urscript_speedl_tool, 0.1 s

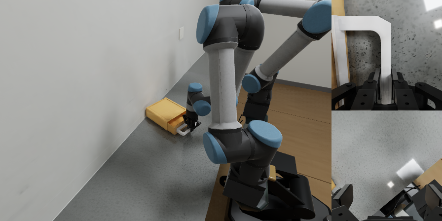R 351 376 1221, 1 100 -2, 93 0 37, 85. L 154 759 859, 0 100 0, 70 1 -71, 11. Camera 798, 0 59 81, 100 0 0

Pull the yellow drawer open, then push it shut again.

speedl(in_tool([0.000, 0.000, 0.000, 0.00, 0.00, 0.00]), a=5) # right
rq_move(0) # right
speedl(in_tool([-0.004, 0.060, 0.001, 0.00, 0.00, 0.00]), a=5) # left
rq_move(254) # left
